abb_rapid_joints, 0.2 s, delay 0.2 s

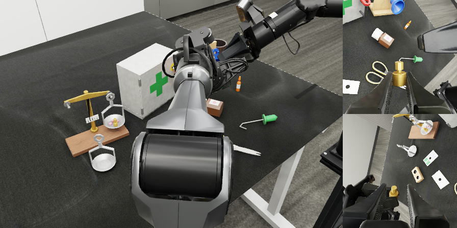R joints 34 72 -64 41 40 10, 280 -62 308, 39 75 -53, 17 -62 -76, 30. L joints -43 81 -66 -21 31 -6, 256 -8 274, 35 -68 -64, -55 -71 45, 18. Camera -143 470 685, 59 -50 -64, -65 -76 -1
T_ROB_R: MoveAbsJ [33.9,71.8,-64.4,40.9,40.0,9.5], vmax, fine, tool0;
T_ROB_R: g_MoveTo 30.1;
T_ROB_L: MoveAbsJ [-42.9,81.4,-66.2,-21.0,31.4,-6.5], vmax, fine, tool0;
T_ROB_L: g_MoveTo 17.6;

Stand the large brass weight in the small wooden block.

T_ROB_R: g_MoveTo 29.5;
T_ROB_L: MoveAbsJ [-42.4,82.4,-67.8,-22.4,30.1,-4.2], vmax, fine, tool0;
T_ROB_L: g_MoveTo 9.6;
